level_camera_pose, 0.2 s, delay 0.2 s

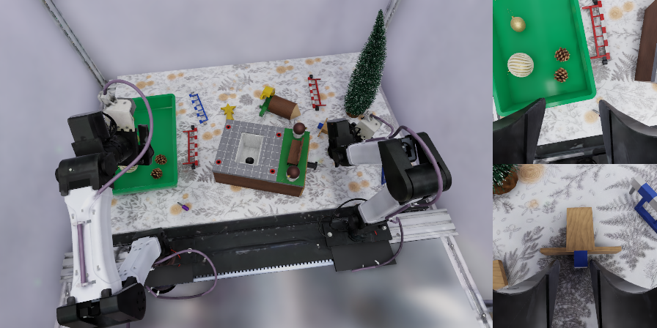R 375 853 516, 67 47 57, 64 2 -76, 36. L -301 629 370, 5 67 74, 100 0 -7, 60. Camera 881, -2 89 46, 100 2 0
R594713379567547557564502424036 L425657343505567574600500493060

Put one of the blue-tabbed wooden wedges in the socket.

R595715379567547557565500424036 L425658343506567574600500493061
